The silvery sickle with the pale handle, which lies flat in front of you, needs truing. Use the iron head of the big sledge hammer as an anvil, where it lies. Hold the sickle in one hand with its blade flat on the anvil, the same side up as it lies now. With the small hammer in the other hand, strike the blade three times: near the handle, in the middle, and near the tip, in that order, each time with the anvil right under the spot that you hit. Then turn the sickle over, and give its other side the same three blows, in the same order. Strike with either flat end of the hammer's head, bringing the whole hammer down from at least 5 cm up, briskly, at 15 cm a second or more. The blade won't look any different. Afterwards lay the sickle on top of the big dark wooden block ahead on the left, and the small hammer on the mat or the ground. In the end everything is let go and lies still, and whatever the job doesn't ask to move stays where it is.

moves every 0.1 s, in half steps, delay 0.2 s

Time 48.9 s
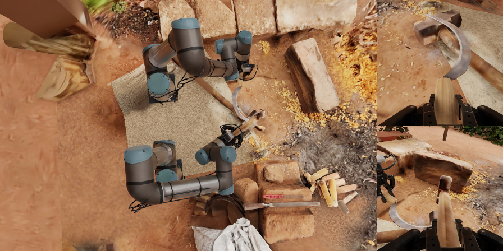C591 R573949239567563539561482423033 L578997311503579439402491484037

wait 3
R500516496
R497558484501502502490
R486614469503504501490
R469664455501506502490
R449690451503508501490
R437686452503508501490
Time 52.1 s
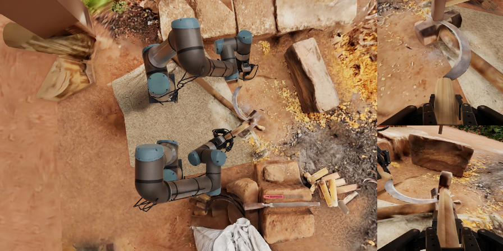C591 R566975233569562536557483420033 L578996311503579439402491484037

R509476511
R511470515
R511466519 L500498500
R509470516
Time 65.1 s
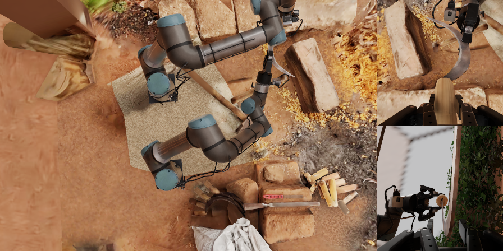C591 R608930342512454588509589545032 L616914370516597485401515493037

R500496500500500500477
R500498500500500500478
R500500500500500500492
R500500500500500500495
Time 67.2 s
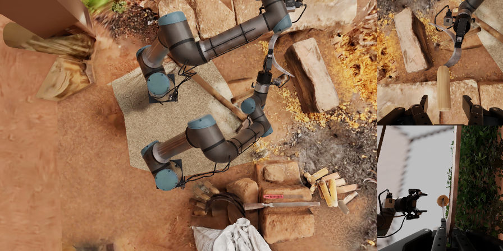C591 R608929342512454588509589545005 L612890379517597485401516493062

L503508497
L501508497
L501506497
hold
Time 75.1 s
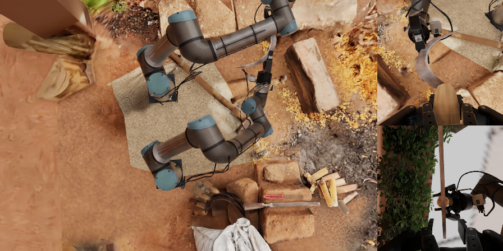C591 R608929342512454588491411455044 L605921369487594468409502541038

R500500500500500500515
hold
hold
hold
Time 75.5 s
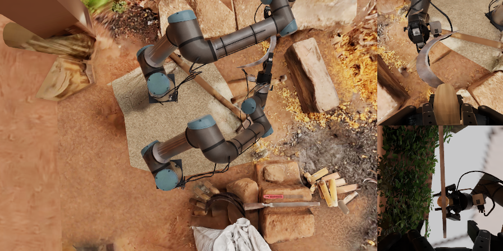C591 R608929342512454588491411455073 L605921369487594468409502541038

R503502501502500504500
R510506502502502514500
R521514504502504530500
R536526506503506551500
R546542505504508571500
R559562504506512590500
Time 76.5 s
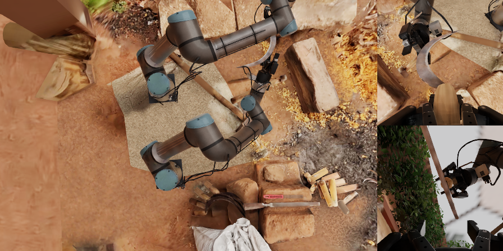C591 R617939342537463585529417452073 L605921369487594468409501541038

R541670446507546631500
R523682426503554628500
R504686406500562621500
R483682389498566611500
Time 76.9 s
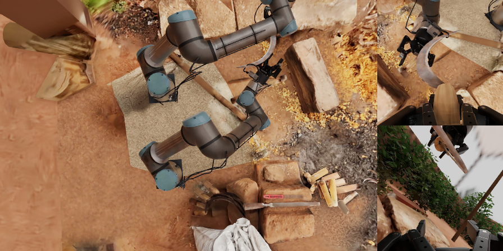C591 R624958338564490576560444443073 L605921369487594468409502541038

R463668374493570600500
R448650366491570587500
R438626363487566574500
R436600369486562561500
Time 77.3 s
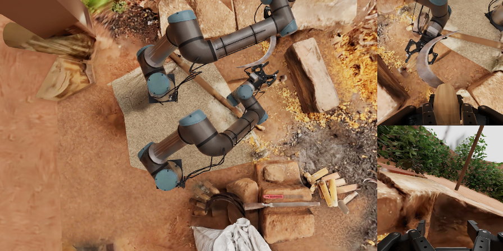C591 R622980324579525556561472426073 L605921369487594468409502541038

R439576380485554549500
R446552399488544536500
R460532426489532525500
R472516453493520514500
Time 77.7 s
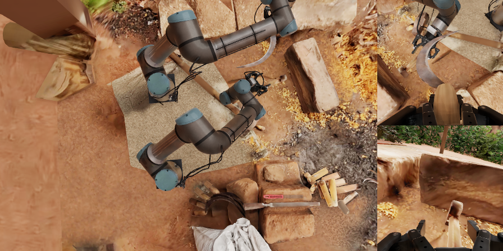C591 R615993309581548533547481414073 L605921369487594468409502541038

R484506474497512508500
R492500486497506503500
R496498495
R497496499
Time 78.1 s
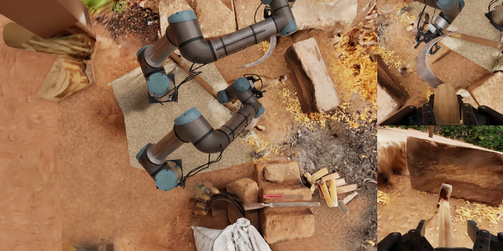C591 R612995303580554525541481411073 L605921369487594468409502541038

R498496501
R498496501
hold
hold
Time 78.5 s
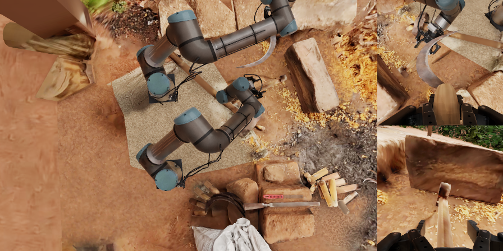C591 R612995303580555524540481410073 L605921369487594468409502541038

hold
hold
hold
hold
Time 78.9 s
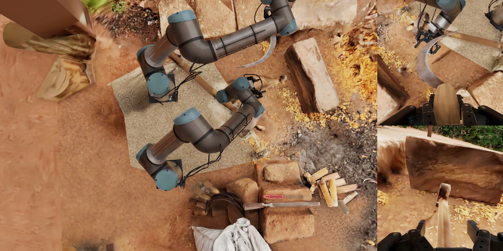C591 R612994303580554524540481410073 L605921369487594468409502541038

hold
R504534494
R508592483496498495500
R508620474496498495500
R506610475494498496500
R503580481
R501548488
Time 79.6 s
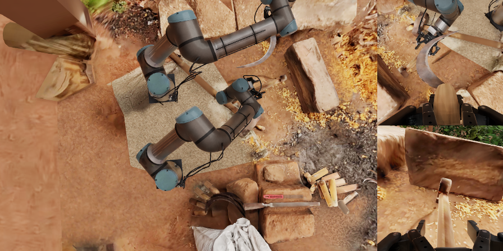C591 R613999301581553525540479411073 L605921369487594468409502541038

R501526493
R500514496
R501508497
hold
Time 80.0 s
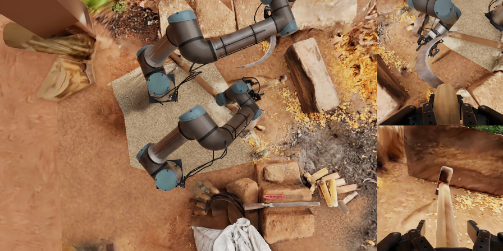C591 R613999300581553524541478411073 L605921369487594468409502541038

hold
hold
R501496502
R501496502
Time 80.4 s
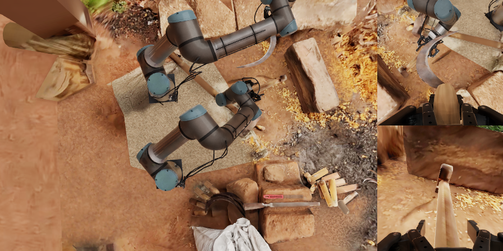C591 R613999300581553524541478411073 L605921369487594468409502541038

R501496502
R501496502
R501496502
hold
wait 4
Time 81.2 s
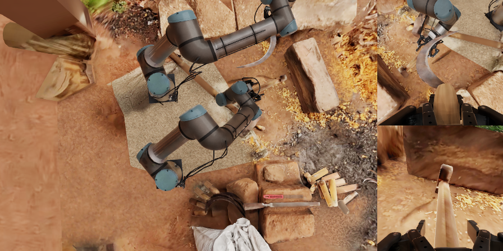C591 R613999300581553524541478411073 L605921369487594468409502541038

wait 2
R497500499500500500460
R497500499500500500460
R499500498500500500460
hold
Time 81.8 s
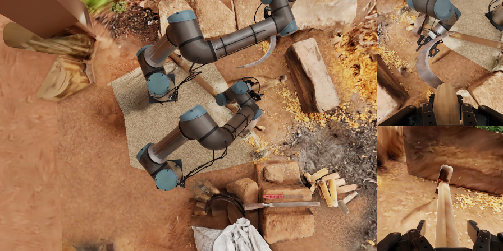C591 R613999300581553524541478411073 L605921369487594468409502541038

R499502498500502500460
R500500500500502500460
R500500500500502500466
R500500500500500500466
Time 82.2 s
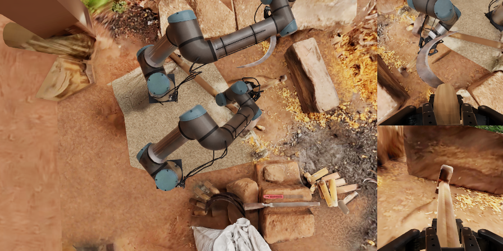C591 R613999300581553524541478411034 L605921369487594468409502541038

R499488503500500500466
R498476505
R495470504
R494464505
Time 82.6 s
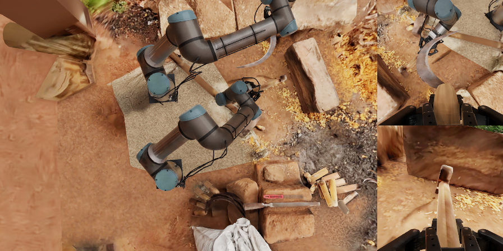C591 R612999300581553523540478411034 L605921369487594468409502541038

R493466503
R493468503
R489470500
R488470499
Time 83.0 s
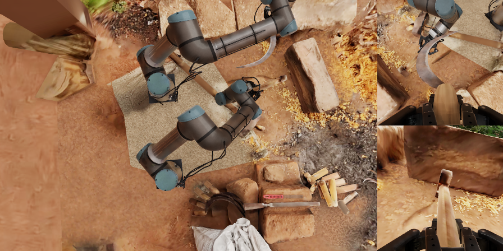C591 R612999300581553523540478411034 L605921369487594468409502541038

R474438486
R459406472
R444380453498498501490
R434366438496496502490
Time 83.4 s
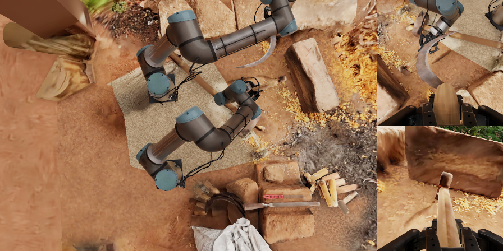C591 R609999299581554523540478411034 L605921369487594468409502541038

R428362423495496504490
R424362414494496505490
R422366406494496505490
R422370399494496505490
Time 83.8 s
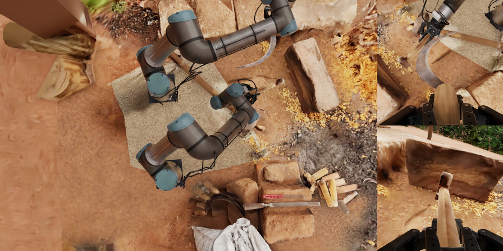C591 R601985291580555523542477412034 L605921369487594468409502541038

R420374396495496504490
R420376391495496504490
R419380389495496504490
R420382387495496504490
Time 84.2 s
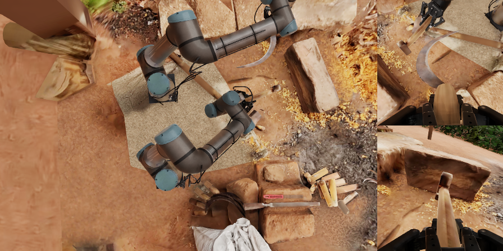C591 R592970279578558523543475413034 L605921369487594468409502541038

R419384385495496504490
R419386383495496504490
R420388381495496502490
R420390381495496502490
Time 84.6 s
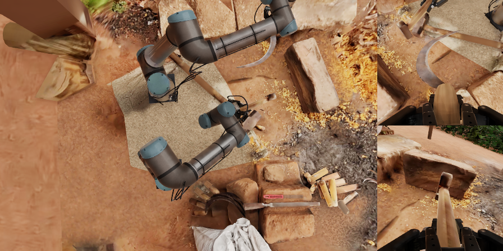C591 R582955265577560523545475414034 L605921369487594468409502541038

R439416409
R457444438
R476468467
R488484483
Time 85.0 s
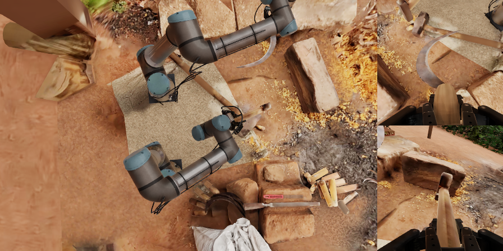C591 R574944252576561522546473416034 L605921369487594468409502541038

R495490494
R497494499
hold
hold
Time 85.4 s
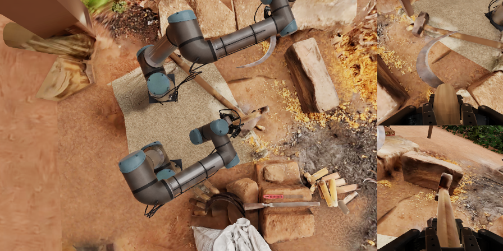C591 R572942250576561522547473416034 L605921369487594468409502541038

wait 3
L503506497
L513522481497496499490
L532546459493494499490
L551576429488490497490
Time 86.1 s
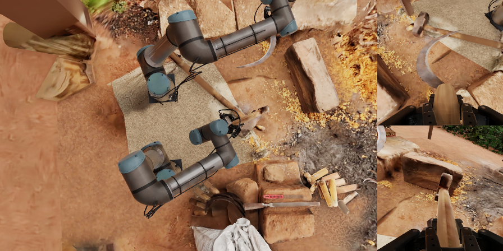C591 R572941250576561523547473416034 L605921369487594468409501541038

L566606398480488496490
L575634365476484495490
L577658336470482496490
L569672308465480496490
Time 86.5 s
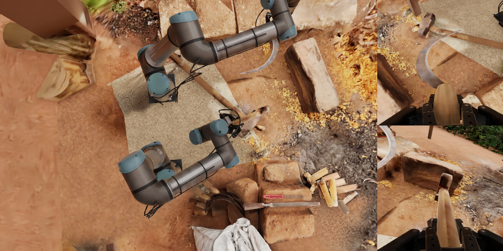C591 R572942250576561523547473416034 L611931360490592462407505537038

L548636344471484498490
L534642329469484499490
L516644313466484502490
L497654286460482505490
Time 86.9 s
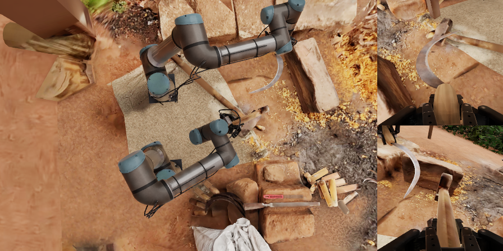C591 R572942251576561523547473416034 L619949340495586450405511528038

L491622326467486504490
L469618316463486506490
L447612311460488509490
L423610300457488511490
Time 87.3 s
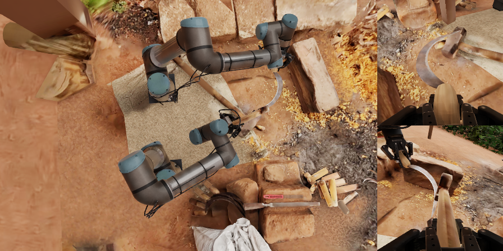C591 R572942250576561523547473416034 L620966317497578437403513520038

L400602295454488514490
L382586303455490516490
L371568321457492517490
L371550346462494517490
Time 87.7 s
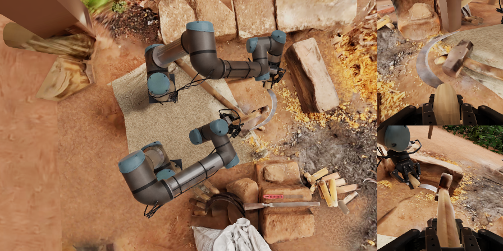C591 R572942250576561523547473416034 L611979293498565424401511513038

L379534373468496517490
L396522400473498514490
L420512431481500511490
L447506456488500508490
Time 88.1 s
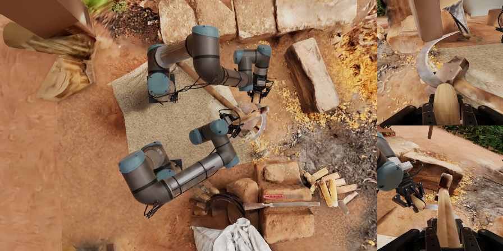C591 R572942250576561523547473416034 L596985275495553415401506509038

L469502475493500503490
L485502487
L492500493
L496500495
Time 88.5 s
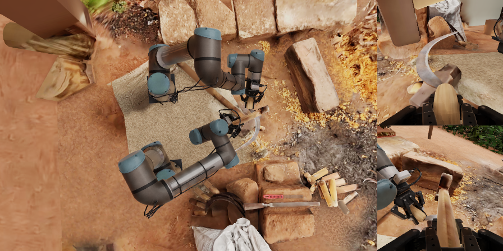C591 R572942250576561523547473416034 L590986270494549413400504509038

hold
hold
hold
hold
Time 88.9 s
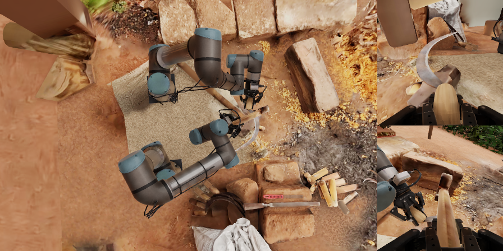C591 R572942250576561523547473416034 L589986270494548413400504509038

hold
L502530499511508500490
L500584496529526496490
L498610496539536493490
L498594496534534493490
L499566498524524496490
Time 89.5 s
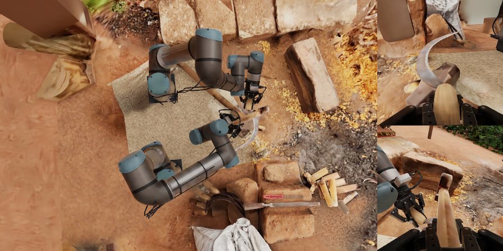C591 R572942250576561523547473416034 L589991269490554416401504514038

L500538500514514498490
L501518502508508499490
L501510502
L501506502
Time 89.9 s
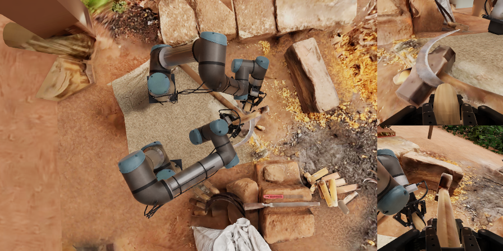C591 R572942250576561523547473416034 L589999269483562423403504524038

hold
hold
hold
hold
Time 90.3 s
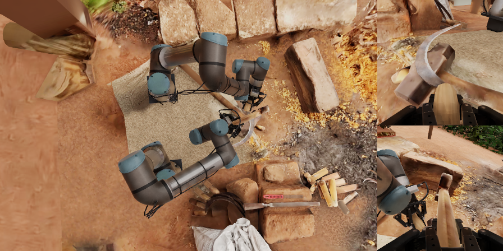C591 R572942250576561523547473416034 L589999269482563424403504526038

hold
R498516496
R491546491498502505490
R490560487496502506490
R490554487496502506490
R493540490
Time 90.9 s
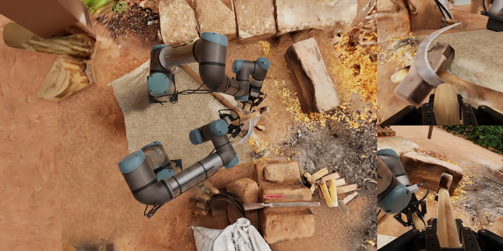C591 R572944250575562522547473416034 L589999269482563424403504526038

R495524494
R498514496
R499508498
R499504498
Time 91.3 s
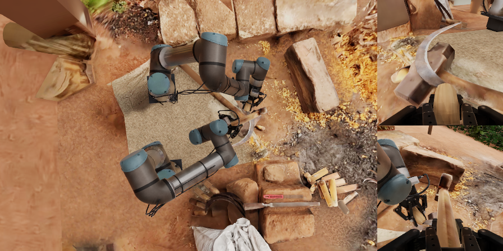C591 R571949249574563521547473416034 L589999269482563424403504526038

hold
hold
hold
hold
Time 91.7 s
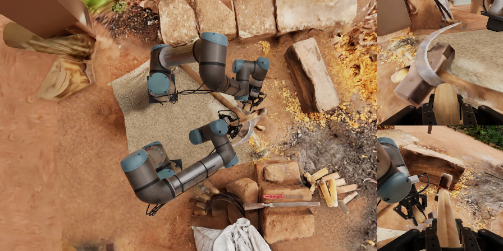C591 R571949249574564521547473416034 L589999269482563424403504526038

R499516494
R496558476
R487612451
R471660427
R452686414
R438682412
R441646428
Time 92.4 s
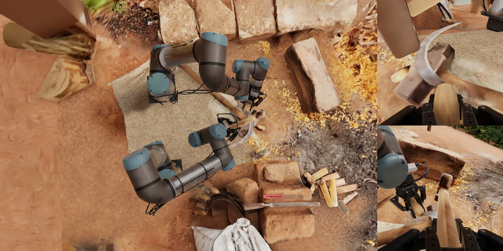C591 R569964242574564521547473416034 L589999269482563424403503526038

R454598451
R469558470
R480532485
R488516492
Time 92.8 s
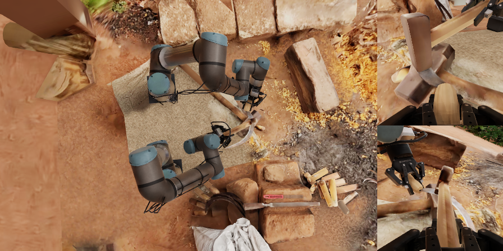C591 R563980234575563521546473416034 L589999269482563424403504525038

R492510497
R495506498
R496504500
R497502499
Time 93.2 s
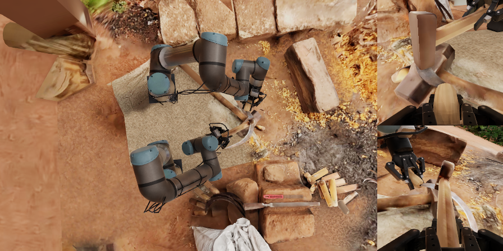C591 R562981233575563521546473416034 L589999269482563424403504525038

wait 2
R502490505
R504478509
R507476510
R510468513
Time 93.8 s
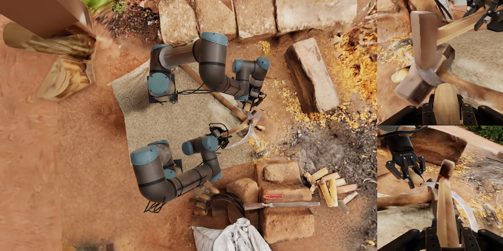C591 R561982233574564521547473416034 L589999269482563424403504525038

R512462517
R510468513
R510470513
R509472511
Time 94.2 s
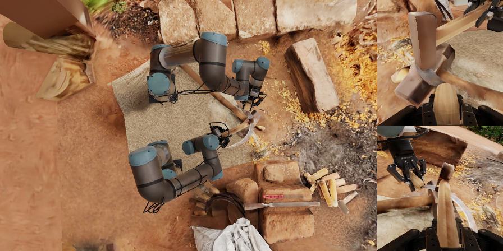C591 R562978235574564521547473416034 L589999269482563424403504525038

R509474511
R509474509
R509472511
R509472511
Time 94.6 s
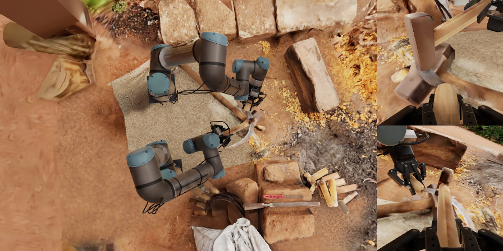C591 R563976236574564521547473416034 L589999269482563424403504525038

R510466513
R511460515
R522426529501496497490 L497474537505492502490
R532392542501492497490 L494448573510484502490
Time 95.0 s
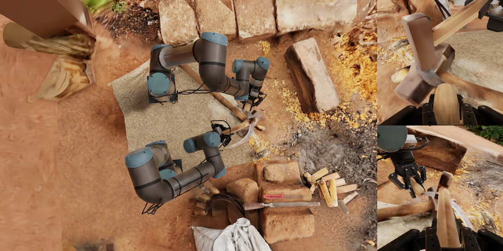C591 R563973237574564521547473416034 L589999269482563424403504525038

R545360552501490497490 L490424608512476503490
R553338559502488499490 L490406632517470503490
R543368546502490499490 L490424608512476503490
R530404532502494499490 L493446576510482502490
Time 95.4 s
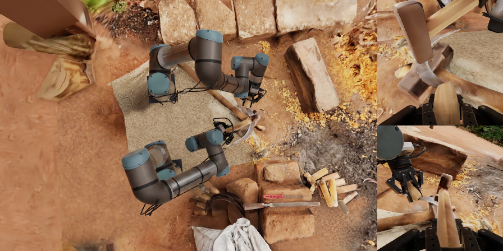C591 R567961242573564523550473418034 L588994278487565426402501519038

R519442518 L496468544505490502490
R511468510 L499482522503494501490
R508480507 L500490511
R506486504 L501494506
